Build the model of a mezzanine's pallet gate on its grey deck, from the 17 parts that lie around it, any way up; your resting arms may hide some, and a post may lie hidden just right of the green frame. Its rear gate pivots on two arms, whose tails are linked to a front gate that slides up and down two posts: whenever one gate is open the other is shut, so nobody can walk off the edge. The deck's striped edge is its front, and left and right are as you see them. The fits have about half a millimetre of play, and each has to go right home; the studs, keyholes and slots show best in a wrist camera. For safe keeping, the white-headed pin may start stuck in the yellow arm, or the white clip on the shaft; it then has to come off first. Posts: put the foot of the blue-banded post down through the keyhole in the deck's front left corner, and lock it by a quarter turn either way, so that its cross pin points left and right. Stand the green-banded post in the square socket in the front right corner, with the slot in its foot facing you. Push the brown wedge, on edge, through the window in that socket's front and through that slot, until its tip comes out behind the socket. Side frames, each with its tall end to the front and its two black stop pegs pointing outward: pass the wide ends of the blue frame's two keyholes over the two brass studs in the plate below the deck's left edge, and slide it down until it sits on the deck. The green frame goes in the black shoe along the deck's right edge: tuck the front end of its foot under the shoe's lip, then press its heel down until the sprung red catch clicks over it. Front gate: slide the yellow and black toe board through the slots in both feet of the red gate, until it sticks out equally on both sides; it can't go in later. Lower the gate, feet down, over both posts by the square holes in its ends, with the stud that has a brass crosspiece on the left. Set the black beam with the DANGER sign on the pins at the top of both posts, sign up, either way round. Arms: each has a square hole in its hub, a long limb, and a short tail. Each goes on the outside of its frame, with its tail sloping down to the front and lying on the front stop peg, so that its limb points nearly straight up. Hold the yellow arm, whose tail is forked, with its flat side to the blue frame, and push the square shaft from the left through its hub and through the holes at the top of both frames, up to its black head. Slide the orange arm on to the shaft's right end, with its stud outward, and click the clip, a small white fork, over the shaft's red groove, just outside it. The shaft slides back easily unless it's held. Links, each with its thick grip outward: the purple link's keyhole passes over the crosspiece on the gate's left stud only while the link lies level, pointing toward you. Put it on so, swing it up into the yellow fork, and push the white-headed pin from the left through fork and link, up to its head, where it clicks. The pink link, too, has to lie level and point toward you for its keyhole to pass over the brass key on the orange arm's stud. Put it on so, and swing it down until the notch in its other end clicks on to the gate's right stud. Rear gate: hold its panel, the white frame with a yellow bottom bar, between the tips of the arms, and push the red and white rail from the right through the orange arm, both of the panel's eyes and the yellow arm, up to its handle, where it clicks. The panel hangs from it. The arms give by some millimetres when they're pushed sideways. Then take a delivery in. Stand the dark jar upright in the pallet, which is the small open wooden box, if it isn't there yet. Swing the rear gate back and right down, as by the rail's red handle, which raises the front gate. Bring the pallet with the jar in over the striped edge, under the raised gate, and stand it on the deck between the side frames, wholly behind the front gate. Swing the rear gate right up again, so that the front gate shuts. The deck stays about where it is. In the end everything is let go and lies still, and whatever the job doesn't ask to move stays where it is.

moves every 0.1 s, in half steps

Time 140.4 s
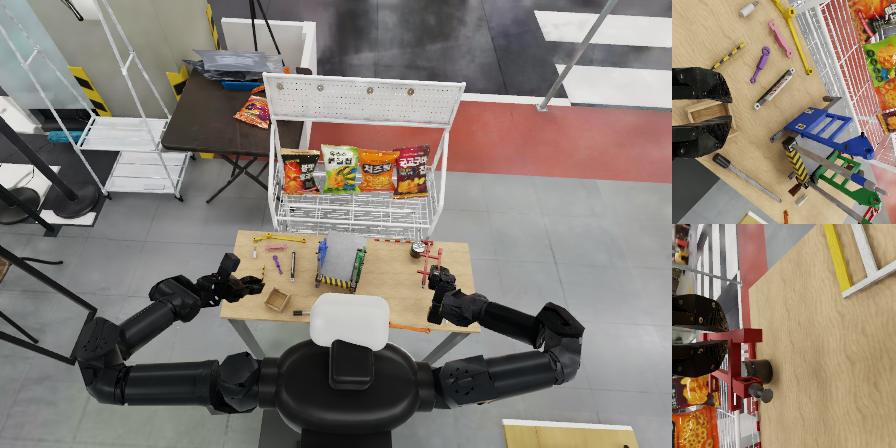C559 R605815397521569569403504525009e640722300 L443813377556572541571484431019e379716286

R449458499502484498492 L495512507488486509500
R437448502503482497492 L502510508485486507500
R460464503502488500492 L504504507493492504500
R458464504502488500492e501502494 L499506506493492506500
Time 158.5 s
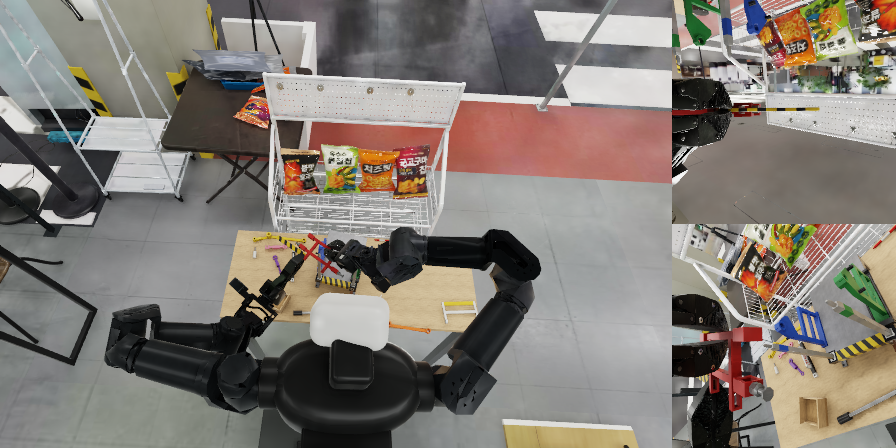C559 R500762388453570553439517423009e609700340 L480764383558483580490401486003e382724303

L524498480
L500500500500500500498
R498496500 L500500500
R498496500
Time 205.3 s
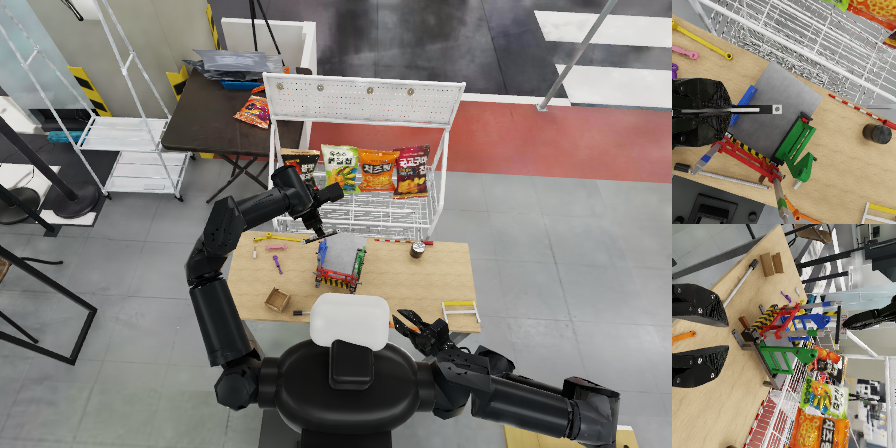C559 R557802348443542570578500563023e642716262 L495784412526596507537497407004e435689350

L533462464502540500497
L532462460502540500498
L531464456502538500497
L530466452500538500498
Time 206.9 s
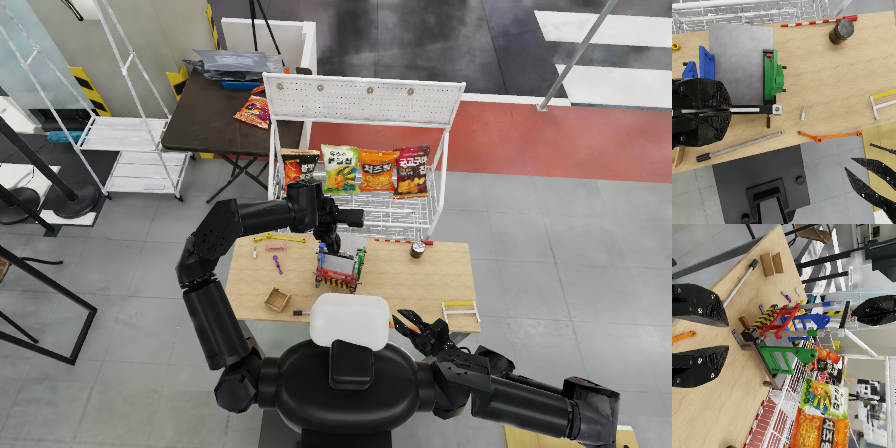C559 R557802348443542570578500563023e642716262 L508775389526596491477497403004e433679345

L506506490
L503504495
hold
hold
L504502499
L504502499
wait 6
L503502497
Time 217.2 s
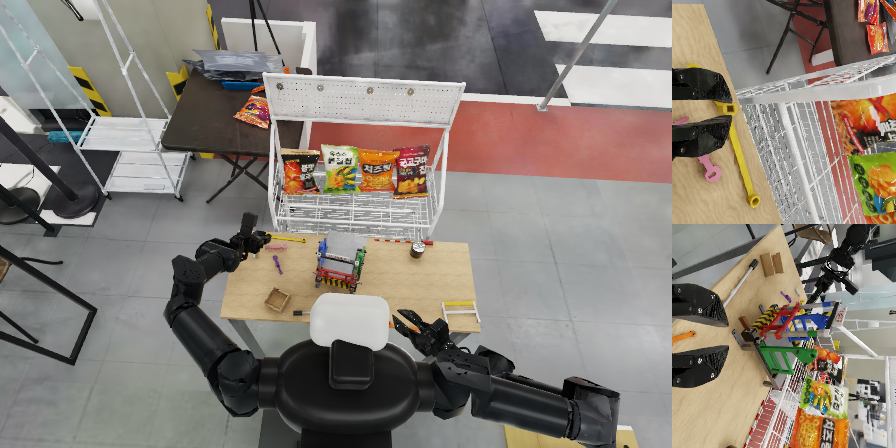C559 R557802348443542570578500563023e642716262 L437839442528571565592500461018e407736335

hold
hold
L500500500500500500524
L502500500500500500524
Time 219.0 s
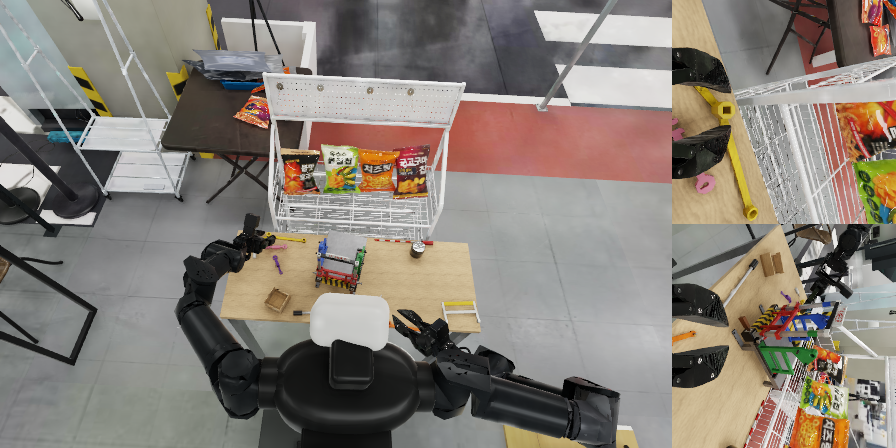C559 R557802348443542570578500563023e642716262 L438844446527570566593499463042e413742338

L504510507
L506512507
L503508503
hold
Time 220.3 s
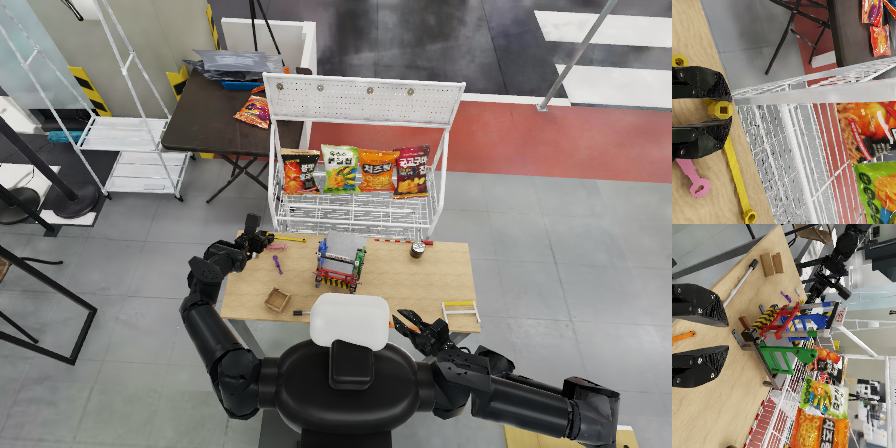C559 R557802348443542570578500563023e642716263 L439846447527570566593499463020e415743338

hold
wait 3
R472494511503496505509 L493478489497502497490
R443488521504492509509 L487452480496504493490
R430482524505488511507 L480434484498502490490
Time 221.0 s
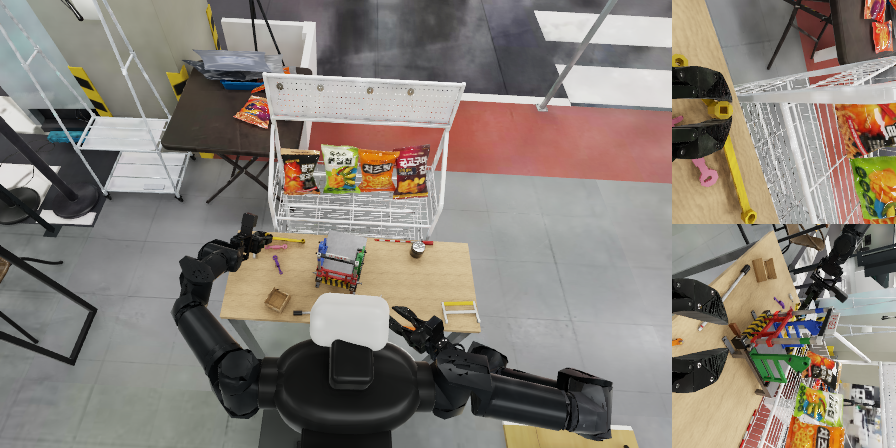C559 R552801350440540569576501565029e643718267 L438842444530570564592496462020e411740337

R456488516504492507500 L488454494499500494490
R457488518504494507500 L494468481495504489490
R444488523504492507500 L496470464492508481490
R428482527505488511500 L478466460491504479490
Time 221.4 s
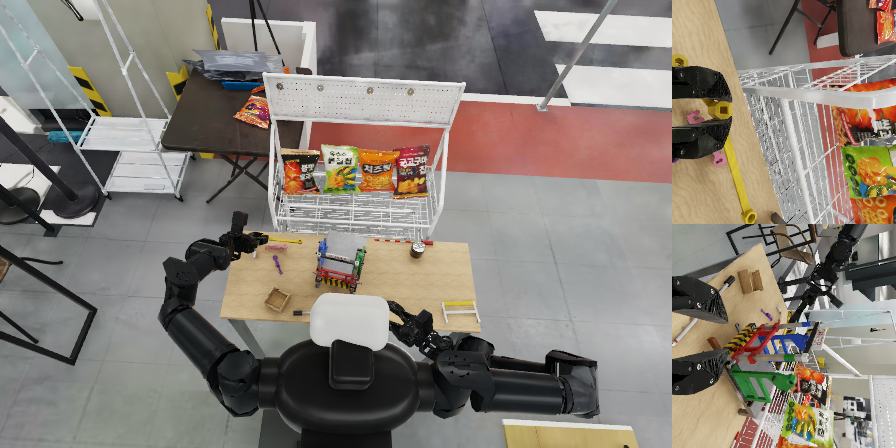C559 R539798354433534566571505570031e643724279 L436834438540570559590484459020e403734333

R457488520504494507500 L487476478495502487490
R457488520505494505500 L497476478495504487490
R444486523504492507500 L505470466494506481490
R431478528505488511500 L495468460491504479490
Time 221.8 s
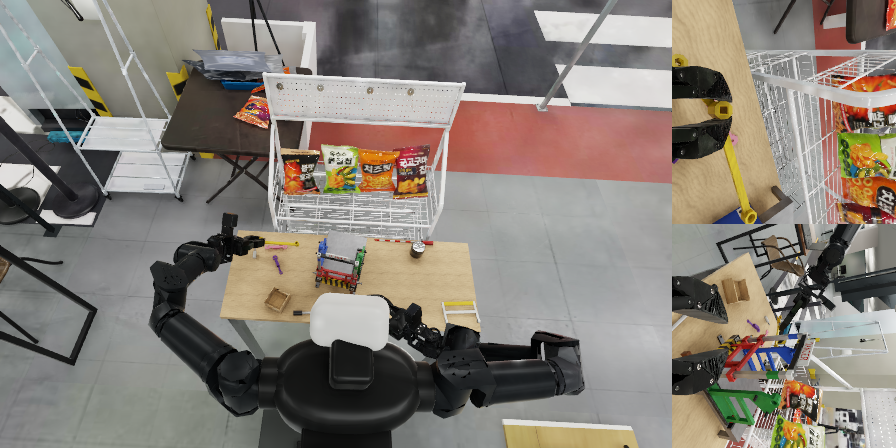C559 R529795358428528563567508574031e641729292 L435830431551567554585470457020e399731329

R457486520506494507500 L498480474495502487490
R457486520506494507500 L507476476495504487490
R441486522504492509500e480530548 L517470465492506481490
R430482526504490509500e473536553 L510466461492506481490
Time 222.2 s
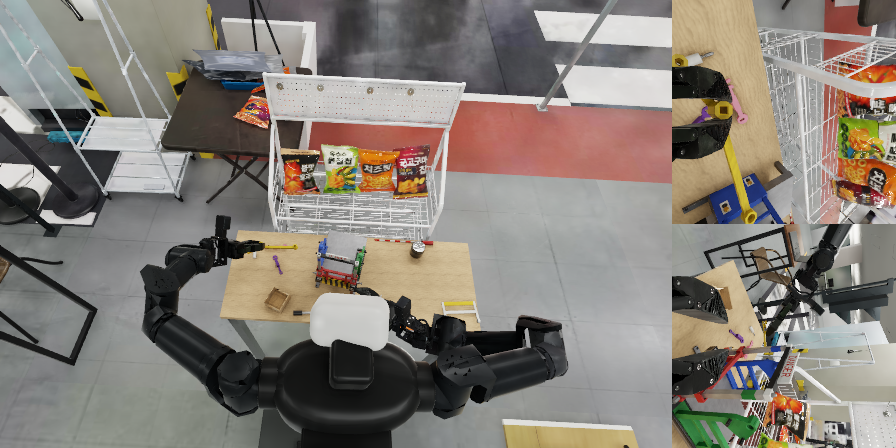C559 R518792363423522560563509577031e637734302 L437825423560564548580458456020e395729325

R456490516501494506500 L507476476495504487490
R457490518504492507500 L513478475495504487490
R444488523504492509500 L525472464494506481490
R432482526507490511500 L523468458491506479490
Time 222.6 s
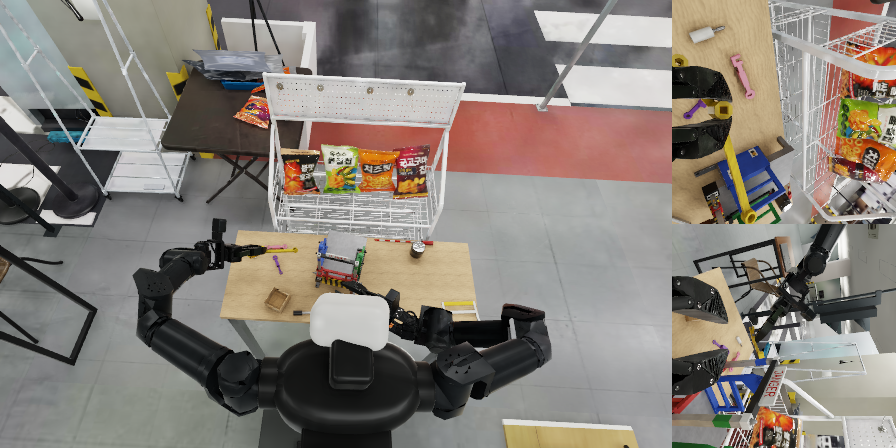C559 R507790366419516556558511581031e632739311 L440820416569558542572447455020e393728323

R456488516503494505500 L515480474495502487490
R457496520501496504500 L521478475495504487490
R443494529503496505500 L535472463492506481490
R432490534504494507500 L539468456491506479490
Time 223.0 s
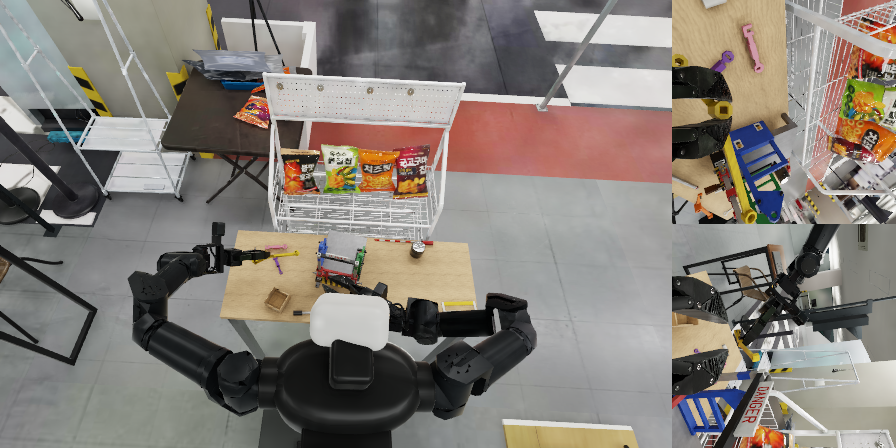C559 R497788371416512553554512583031e626743319 L446816408577552537563436456020e391727320

R460496522 L525478474495504487490
R487498507e492512502 L529478473495504487490
Re503508493 L543472464492506483490
L551470453491506479490
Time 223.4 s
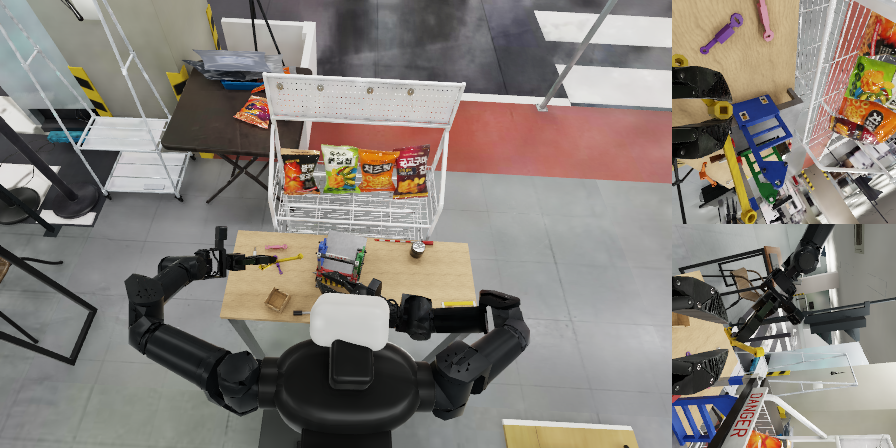C559 R494788373415511552553512584031e623745321 L453811401584544531554427458020e389726318

L531480474495504487490
L531484474495504489490
L545476465493504485490
L558472456491506479490
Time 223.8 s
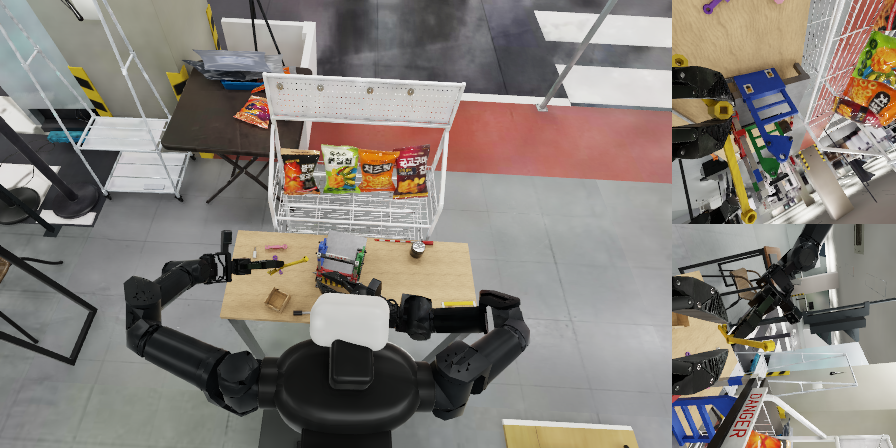C559 R493788373415511552553512584031e623745321 L461807394589536527545420460020e388726316

L533484474495504487490
L533486476496504491490
L548478468493504487490
L555476463492506483490
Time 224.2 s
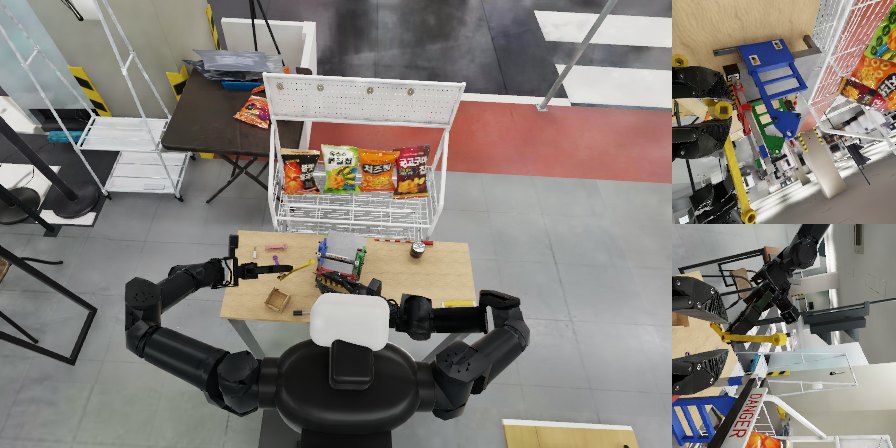C559 R493788373415511552553512584031e623745321 L469803389593530523537415462020e388726315

L535486475495504489490
L531490483496502493490
L533488484496502493490
L531490485498504492490
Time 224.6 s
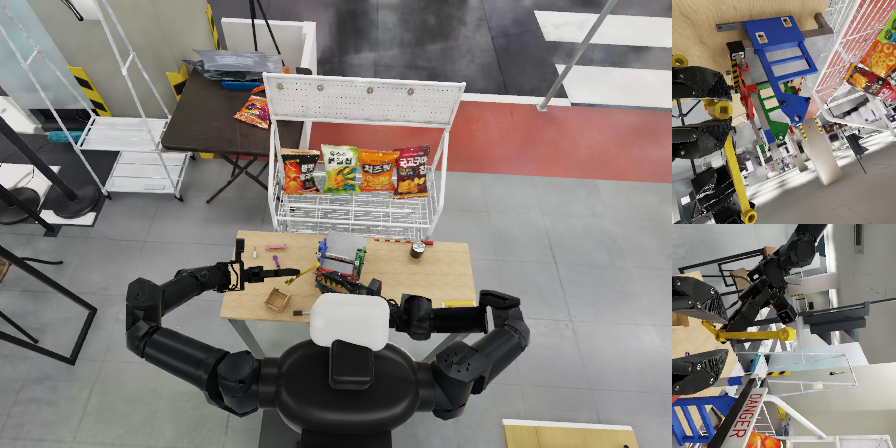C559 R493788373415511552553512584031e623745321 L476801384595523520529411464020e388727315

L526492488499502494490
L522492489
L517494492499502496490
L511494495
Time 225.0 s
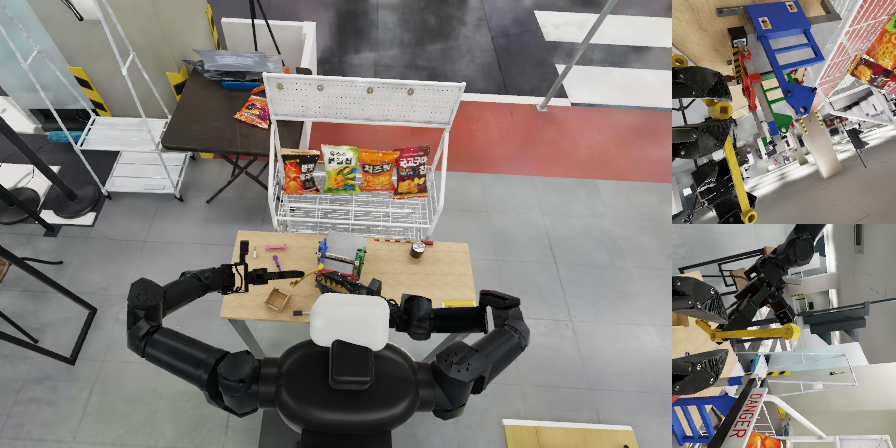C559 R493788373415511552553512584031e623745321 L480800382596521518526410465020e388727316

L513494495500500498490
L515494494497500497490
L513494495
L509496496
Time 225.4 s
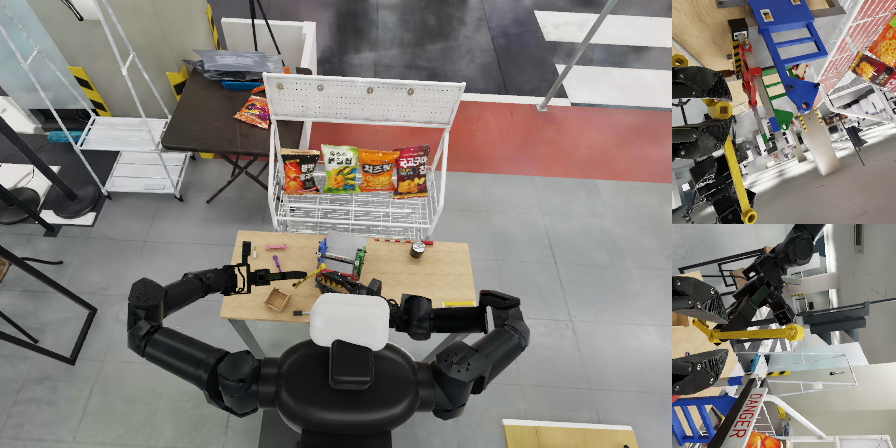C559 R493788373415511552553512584031e623745321 L482799381596519518524409466020e389728316

L504498499
hold
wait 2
R487502505
R477506509500504500500
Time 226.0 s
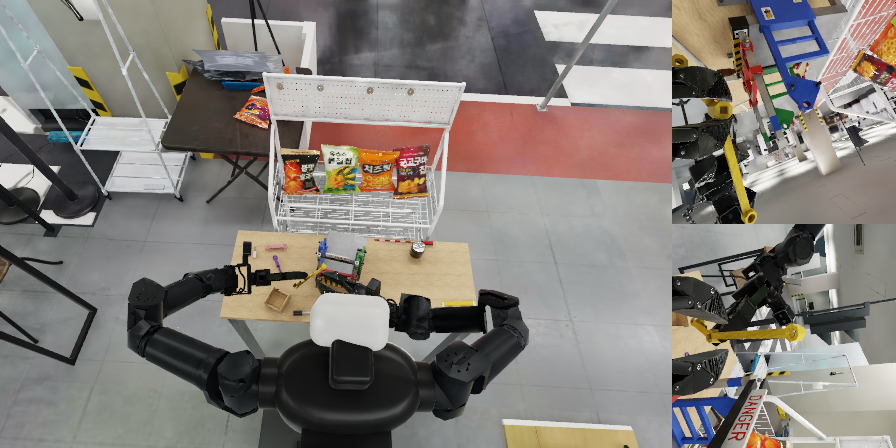C559 R492788374416511553554512584031e622746322 L482799380597519518524409466020e389728316

R477506509
R481506506
R486504509
R488502509
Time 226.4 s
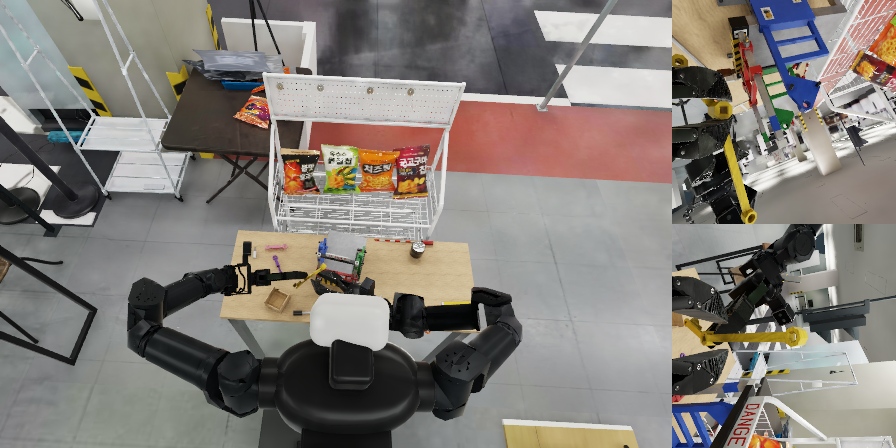C559 R488789375416510553554512583031e619747325 L482799381597519518524409466020e389728316

R488504509
R488502509
R488502509
R493502506
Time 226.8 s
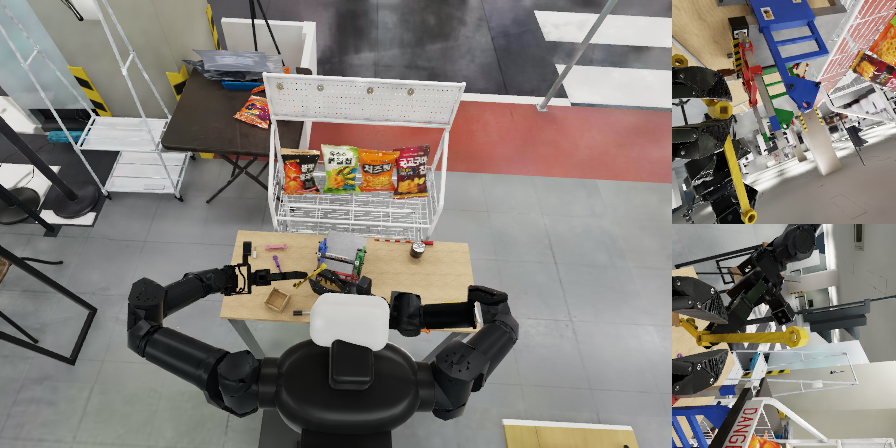C559 R486789376416510553554512583031e617748326 L482799381597519518524409466020e389728316

R497502503
hold
hold
hold
R500500502500500500469
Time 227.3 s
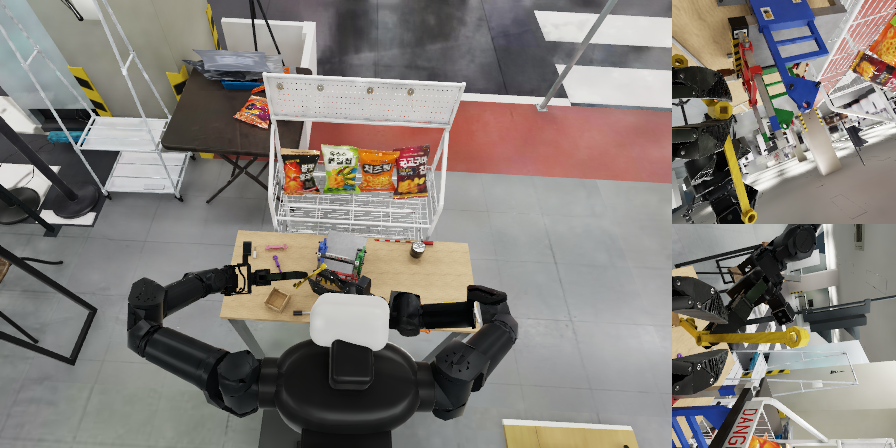C559 R486789376416510553554512583027e617748326 L482799381597519518524409466020e389728316

R500500502500500500469
R500500502500500500477
R498498498500500500491
R498500498500500500491
R498500498500500500491
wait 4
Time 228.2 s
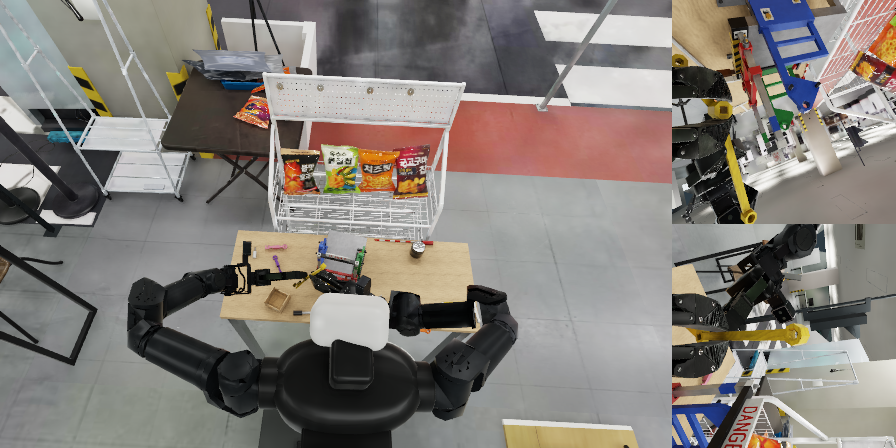C559 R486790377417511554555512583010e617748326 L482799381596519518524409466020e389728316

L502500500500500500515
L502500500500502500515
L502500498500502500513
L500500498500500500507
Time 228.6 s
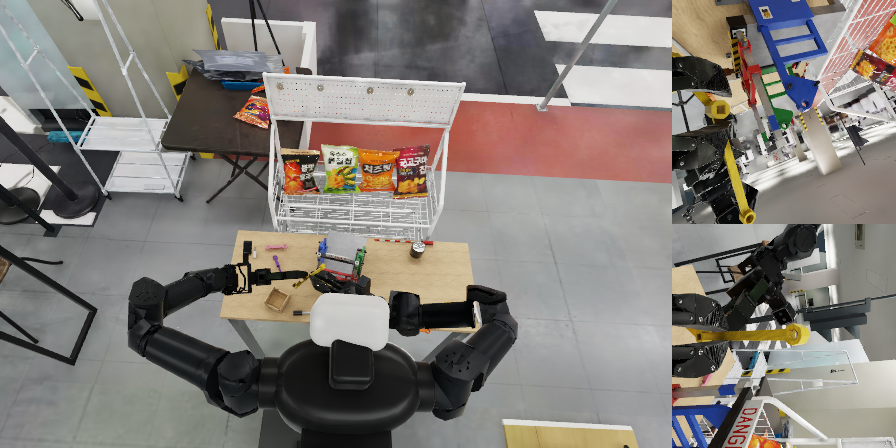C559 R486790377416511554555512583010e616748326 L483799381597519518524409465033e389728316

hold
hold
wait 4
L489500496
L481498496
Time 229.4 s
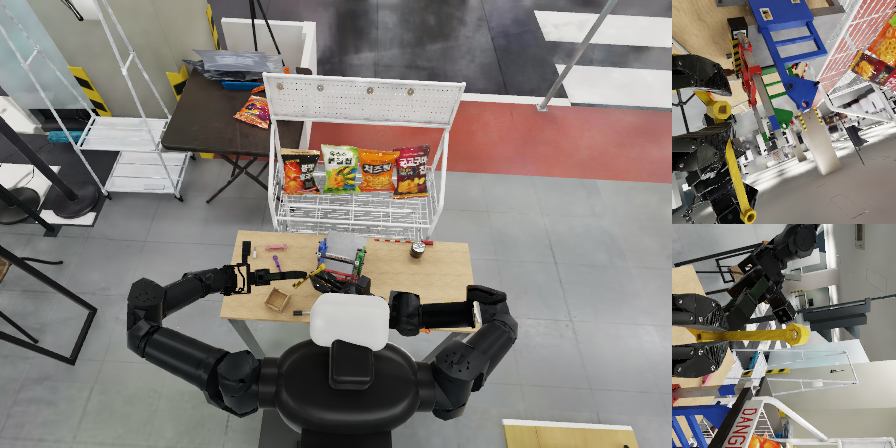C559 R486790377416511554555512583010e617748326 L481798381597519518524409466034e388727315

L468496493
L461494492
L451494493
L445490492
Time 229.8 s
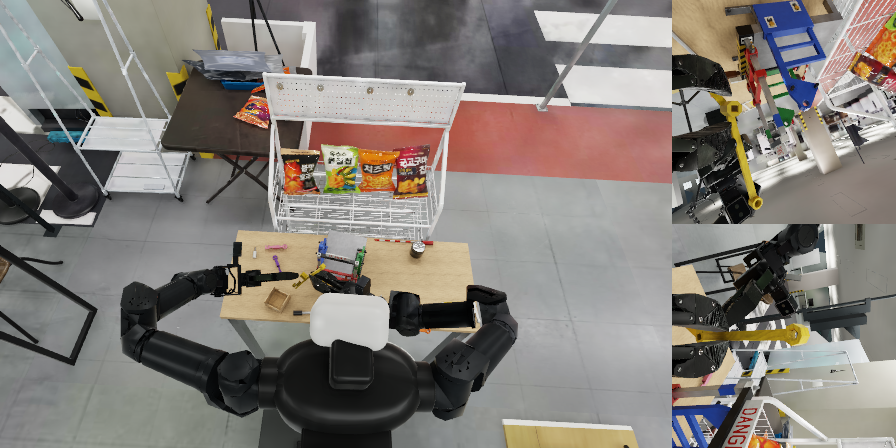C559 R486790377416511554555512583010e617748326 L475797379597519518524409465034e387726312

L451484491512502508500
L461478490526504515500
L471476490530504516500
L472478492530504516500
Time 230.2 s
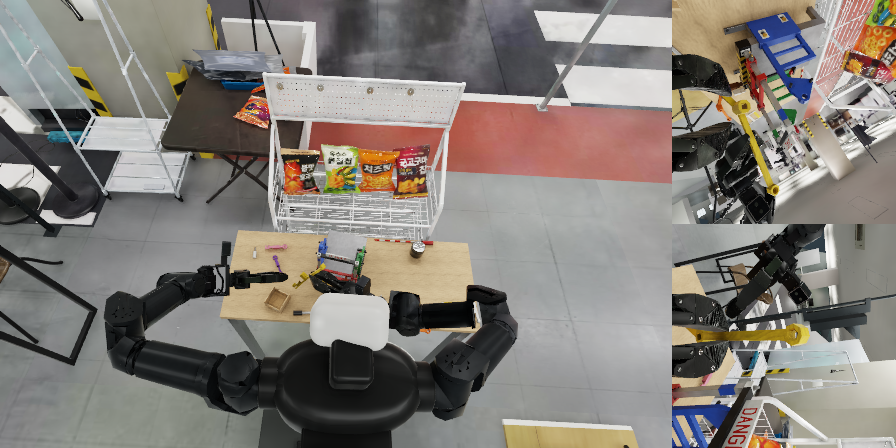C559 R486790377416511554555512583010e617748327 L465794376595525519531419450034e383721304

R500472510497496497491 L476486493525504513500
R499444521495492495491 L479490497523504511500
R497418533497492495491 L483492496521504510500
R497444523 L489494498512502506500
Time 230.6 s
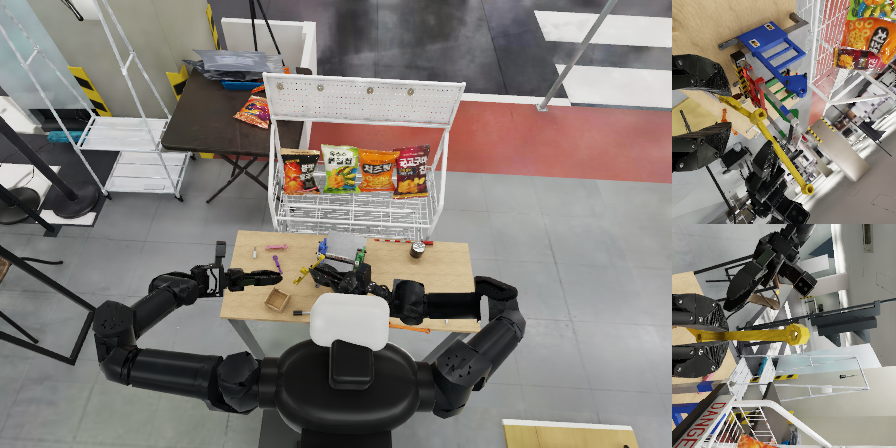C559 R486783379415517549552514584010e619741328 L462792375593529521535430438034e381719298

R498446525499492496491 L489496498512502506500
R497448531492488492491 L485498497519502510500
R499422548496488493491 L481498496521502512500
R497446531499494496491e504470507 L489498496512502506500
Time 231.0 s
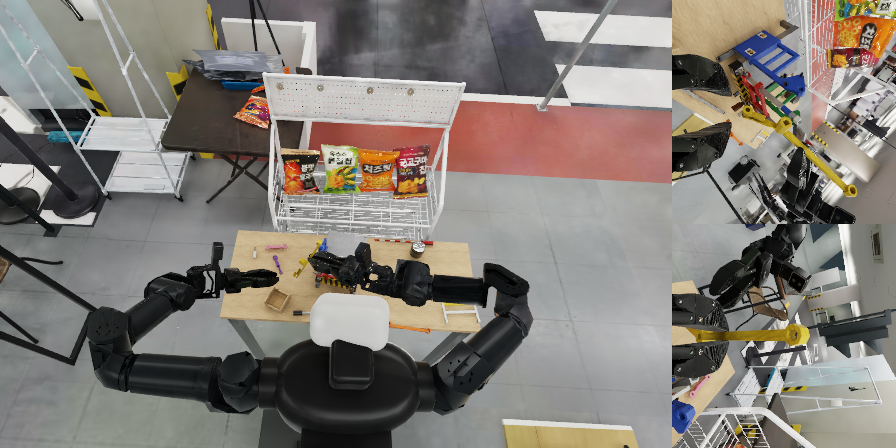C559 R485773384412523541545517588010e621731331 L459792375592532523539440430034e380718294

R499460541496492493491e495472513 L489502498512502506500
R497466552487484489491 L485504497519504510500
R498450564493486489491 L482506494519504510500
R497476568493484487491 L482510494519502512500
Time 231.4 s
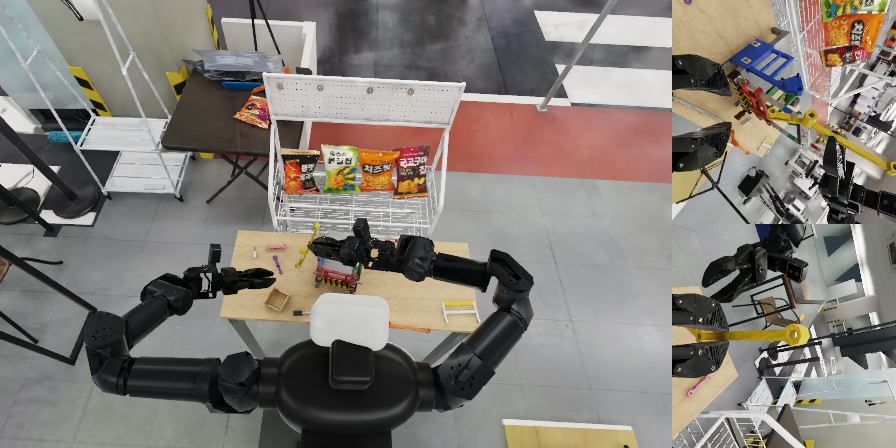C559 R485766392410531531538520590010e618724335 L456791375591534525540451422034e379718292

R496510571486480485491 L480514494524504513500
R500512564491488488491 L486510493516504509500
R503524557494492491491 L487514495512502509500
R498548546491488490491 L483514498517502511500
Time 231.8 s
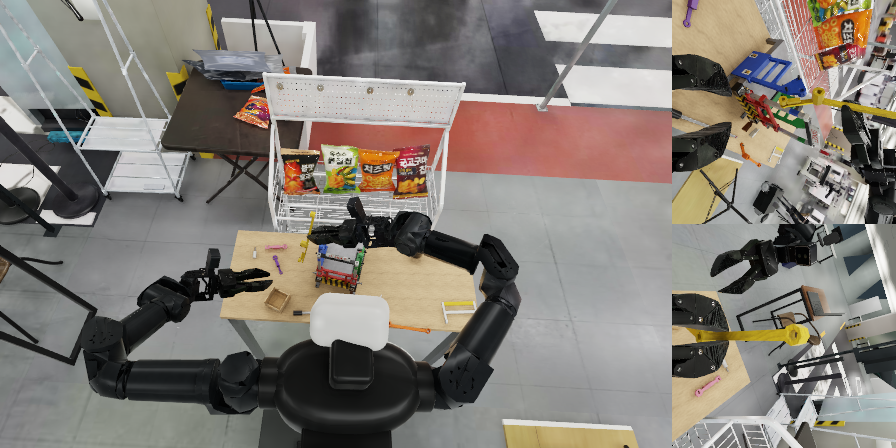C559 R484769402410540516528525593010e609719342 L453793374588538528541466416034e379717289

R499558549491490488491 L485514497519502510500
R502536534494494493491e461514519 L489514496510502506500
R514530524497498497491e483518508 L487514497510502506500
R520532514495498497491 L487516499514502507500
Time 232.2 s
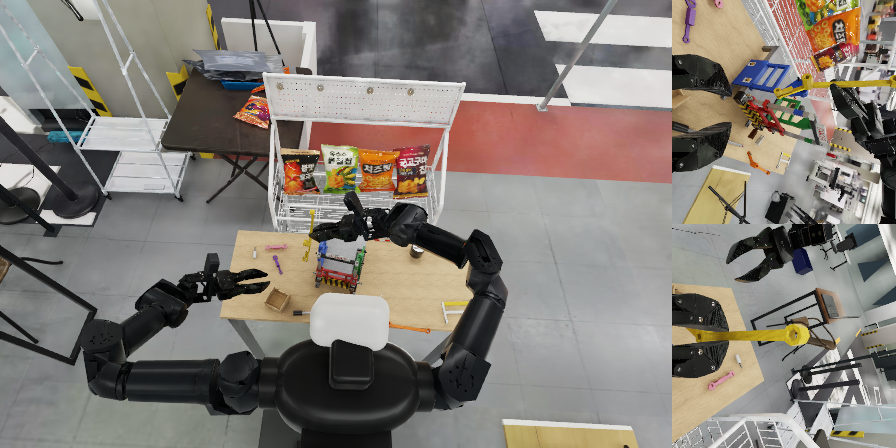C559 R485779409412546509524528593010e601721347 L450795374586539531541479411034e379718288

R519532512495496497491 L489518496512502508500
R516528509 L491516496508502506500
R512524509498498498491 L494512499508502506500
R507514503 L496508499
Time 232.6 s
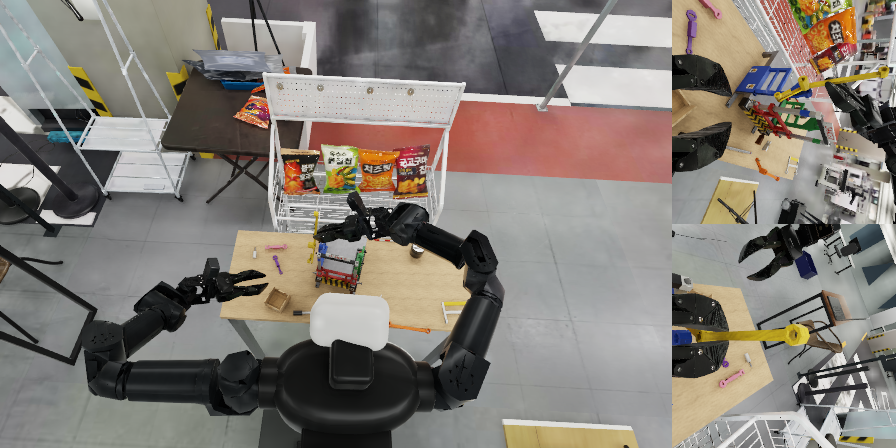C559 R488784410412547505522530593010e600723347 L449798374585541533541487410034e379718288

R501504504 L496510499505500503500
L492514500509502504500
L491520498510502506500
L491520498510502506500
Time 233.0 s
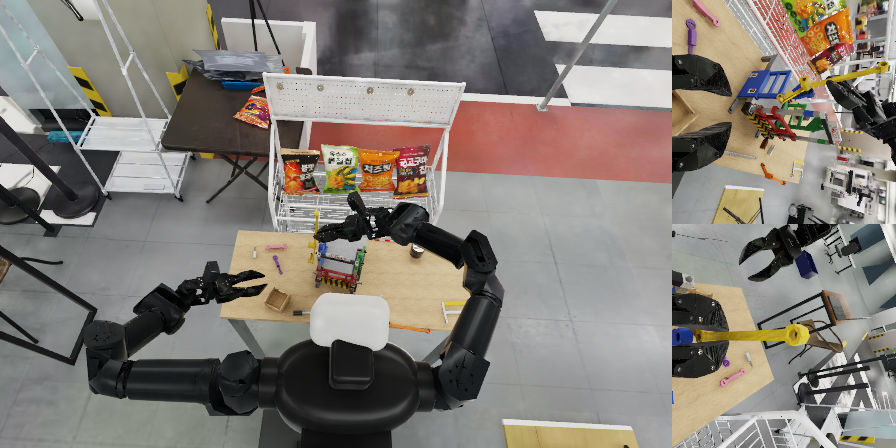C559 R489784410412548505522530593010e599723347 L448800374584541535541495409034e379719289

L493518497510502506500
L494516499508502506500
L497510497
L498506498
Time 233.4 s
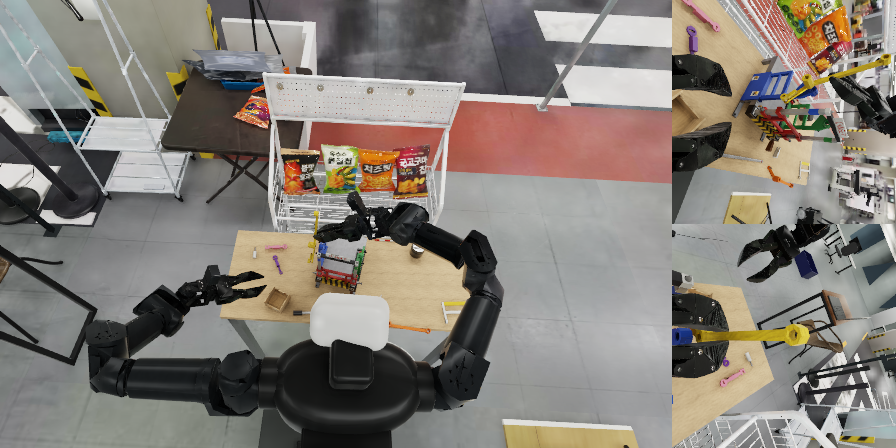C559 R488784410412548505522530593010e599723347 L447801374583542536540500408034e379719289

L498504498
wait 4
R506498499 L515520493495504513506
R512498497500500498491 L529536485492510527506
R516498496 L540526487495514530505
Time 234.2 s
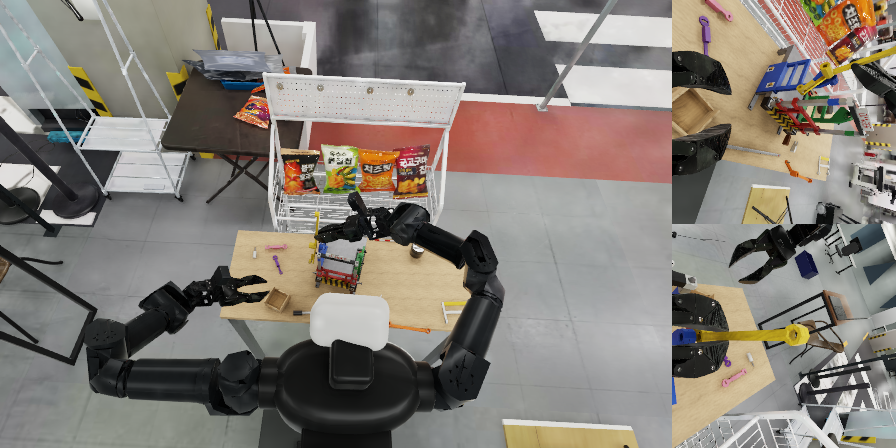C559 R490784410412548505522530593010e600723347 L450808371578554530536500407039e379718289

R516498498 L539526491496512530500
R512498499 L539526491496512530500
R506498501 L540528487495514530500
R502496500 L542526488495514530500
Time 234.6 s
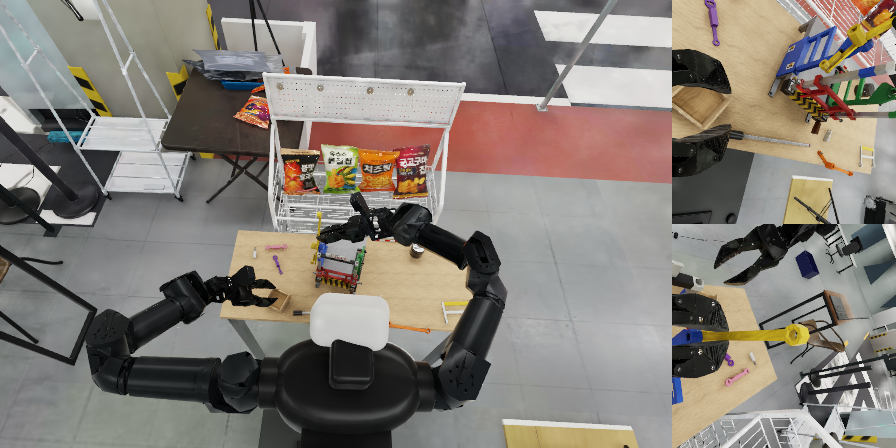C559 R491784409413548505522530593010e601723346 L455815368568570522528503404040e379718292

R500496502 L542528488495514530500
R502496502 L544528488495516530500
R502496502 L544530486495516530500
R502496502 L544530486495514530500
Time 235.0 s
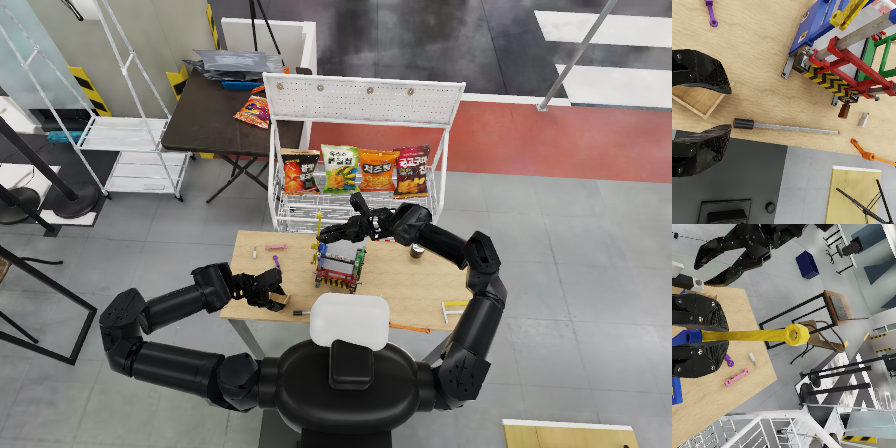C559 R491784409413548505522530593010e601722346 L463824364548587511517503402040e383720306

R502498502 L542530486495514530500
R502498502 L544532486494516528500
L542532486494514528500
L527520492496510517500
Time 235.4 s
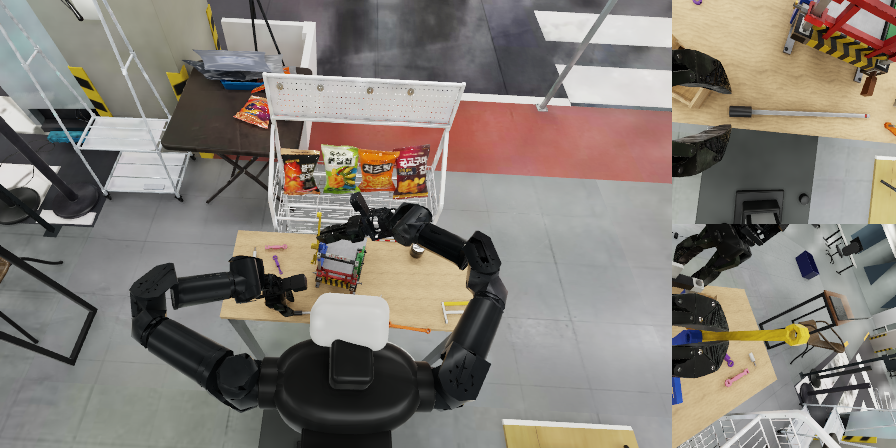C559 R491784409413548505522530593010e601722346 L470831361531595503508500400040e392722323

L518518500499506506500
L505526503499502506500
L507528494497502507500
L507524494
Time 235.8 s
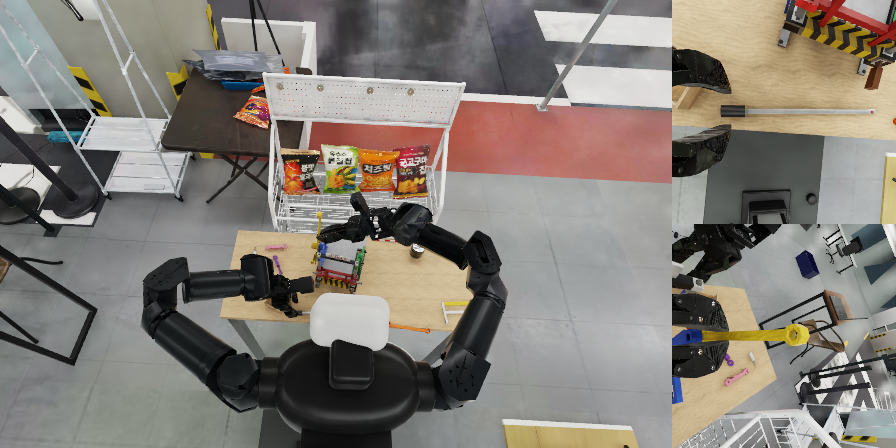C559 R491784409413548505522530593010e601722346 L473835361527596502506500400040e397724329

L505520497499500504500
L503516497
L505514497
L504514499498502502500
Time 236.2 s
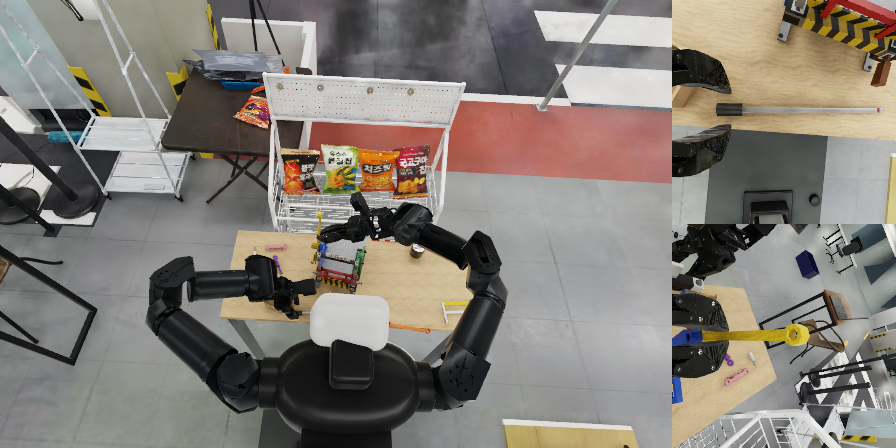C559 R491784409413548505522530593010e601722346 L473838361525597501506500400040e399726331

L504514499
L504510499
L500506498
hold
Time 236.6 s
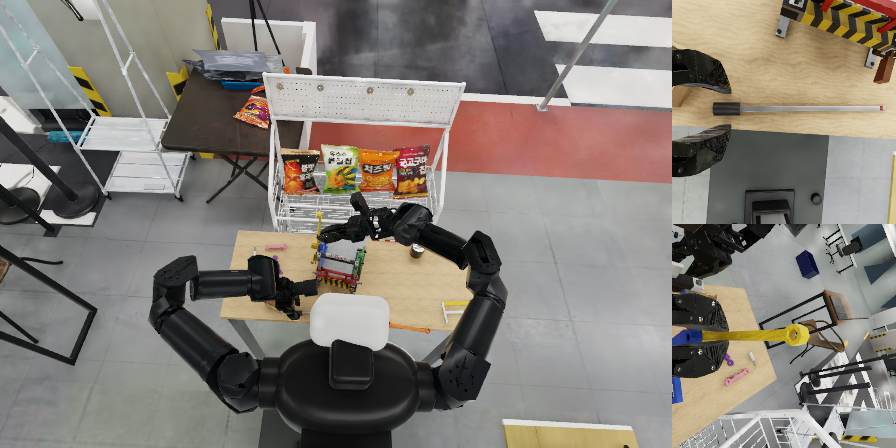C559 R491784409413548505522530593010e601722346 L474840361524597501505499400040e400726332

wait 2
L500512500
L500522500
L500524500
L502520500
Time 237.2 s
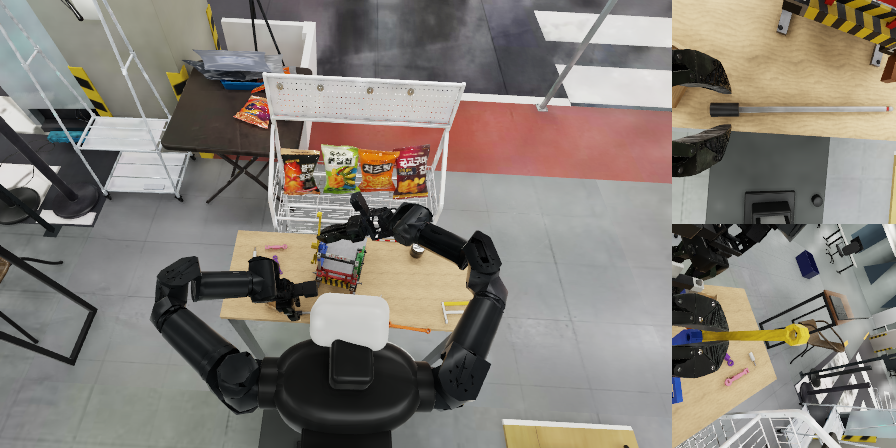C559 R491784409413548505522530593010e601722346 L474843361524597500505499400040e401728332

L502516500
L502514500
L502514500
L504514499
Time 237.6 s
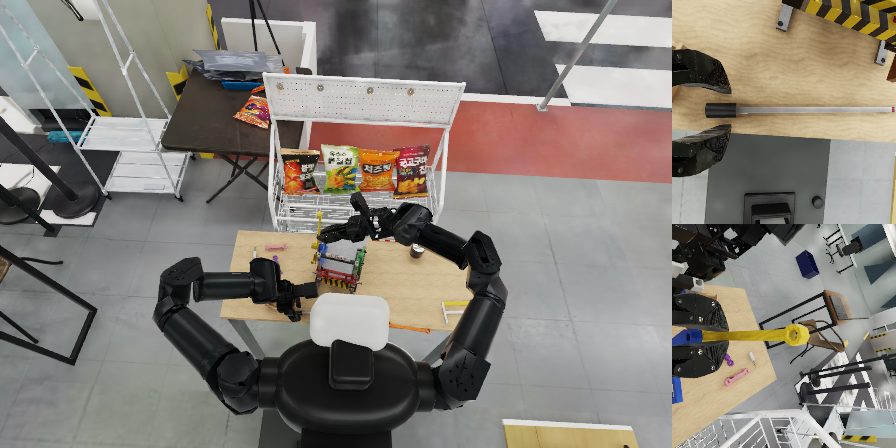C559 R491784409413548505522530593010e601722346 L474846361524597501505499400040e402730333

L502514500
L502508500
hold
hold
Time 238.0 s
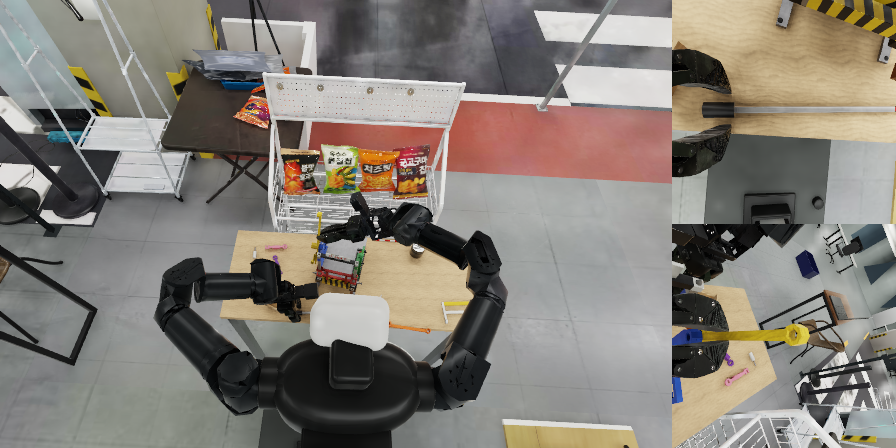C559 R491784409413548505522530593010e601722346 L475848361524597501505499400040e402731333

hold
L500500500500500500460
L500500500500500500460
L500500500500500500470
